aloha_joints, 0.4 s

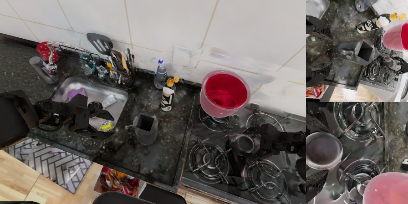R joints -44 -61 57 -74 -14 1 66, 464 -341 37, 6 49 -87, 100 -9 2, 93. L joints 74 71 66 -143 53 37 -37, 309 228 199, 27 -62 -73, -90 -43 3, 54. Camera 163 8 815, 44 14 -89, 31 -95 0
[1.285, 1.245, 1.160, -2.495, 0.916, 0.638, -0.644, 0.58, -0.760, -1.057, 0.986, -1.284, -0.250, 0.026, 1.152, 0.98]

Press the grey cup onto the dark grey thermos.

[1.285, 1.245, 1.160, -2.495, 0.916, 0.638, -0.644, 0.59, -0.775, -1.101, 0.971, -1.356, -0.273, 0.069, 1.169, 0.55]
